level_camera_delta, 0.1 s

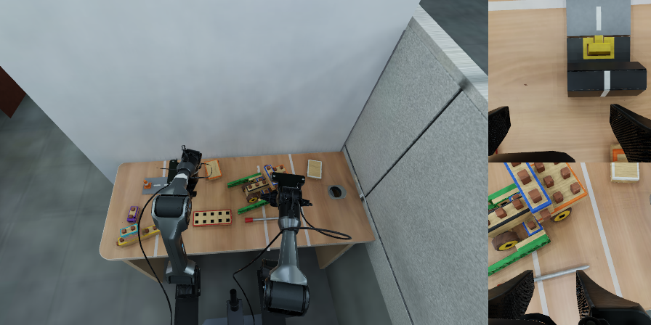R 145 858 410, 6 92 40, 99 0 -16, 42. L -229 964 524, -20 98 0, -6 -1 100, 98. Camera 1026, 0 83 56, 100 0 0

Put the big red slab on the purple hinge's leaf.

R500500500500500500501 L538498441500500489501
